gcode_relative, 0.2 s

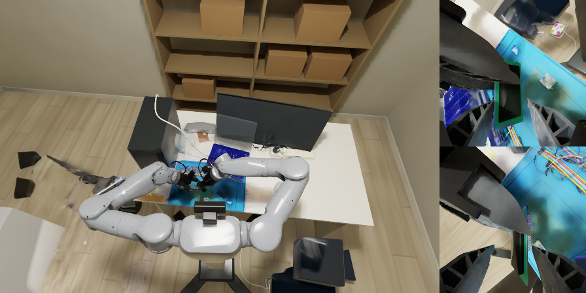R 289 65 165, -10 50 -86, 64 -63 -43, 42. L 307 89 148, 4 -70 -72, -56 57 -59, 38. Camera -170 -42 1329, 52 1 -85, 1 -100 -1

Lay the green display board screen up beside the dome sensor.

T1 G91 G1 X0.9 Y-11.5 Z18.6 A-0.1 B0.2 C0.0 S43.5
T2 G91 G1 X-5.8 Y20.2 Z7.0 A0.1 B0.2 C0.1 S0.0
